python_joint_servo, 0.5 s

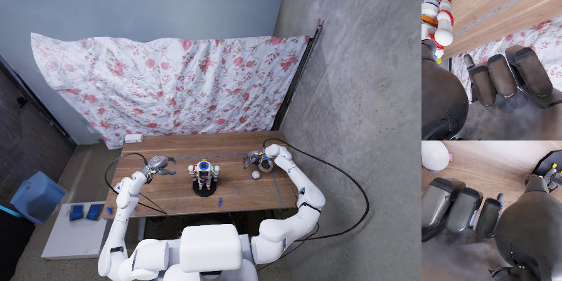R joints 5 -69 -67 -85 19 -7 53, 567 -276 176, -43 47 -77, -82 15 55, 42, tips -48 -129 238, -48 -183 242, -20 -140 138, -1 -142 133, 16 -149 128. L joints 63 44 -19 -134 19 3 -48, 486 196 324, 12 -37 -92, 99 6 10, 45, tips -89 135 214, -88 193 219, -43 152 124, -25 150 119, -8 162 111. Camera -118 13 1284, 65 -4 -76, -6 -100 1
right.servo_j([0.086, -1.207, -1.169, -1.485, 0.332, -0.119, 0.924])
right.gripper.move(0.042)
right.move_thumb(-0.048, -0.129, 0.238)
right.move_index(-0.048, -0.183, 0.242)
right.move_middle(-0.020, -0.140, 0.138)
right.move_ring(-0.001, -0.142, 0.133)
right.move_little(0.016, -0.149, 0.128)
left.servo_j([1.105, 0.766, -0.340, -2.331, 0.332, 0.052, -0.845])
left.gripper.move(0.045)
left.move_thumb(-0.089, 0.135, 0.214)
left.move_index(-0.088, 0.193, 0.219)
left.move_middle(-0.043, 0.152, 0.124)
left.move_ring(-0.025, 0.150, 0.119)
left.move_little(-0.008, 0.162, 0.111)

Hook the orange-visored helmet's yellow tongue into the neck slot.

right.servo_j([0.110, -1.220, -1.198, -1.628, 0.044, -0.145, 0.913])
right.gripper.move(0.062)
right.move_thumb(-0.051, -0.122, 0.238)
right.move_index(-0.052, -0.191, 0.243)
left.servo_j([1.177, 0.691, -0.483, -2.337, 0.210, 0.029, -0.835])
left.gripper.move(0.047)
